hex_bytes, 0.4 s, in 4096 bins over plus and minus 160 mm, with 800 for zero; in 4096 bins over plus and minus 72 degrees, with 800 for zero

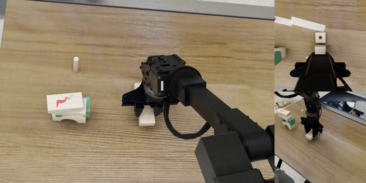R 123 673 279, 0 100 1, 100 0 9, 27. Camera 710, 14 90 42, 99 -15 0

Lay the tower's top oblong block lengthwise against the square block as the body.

7FC80E85B7FC7FF7ECA2B
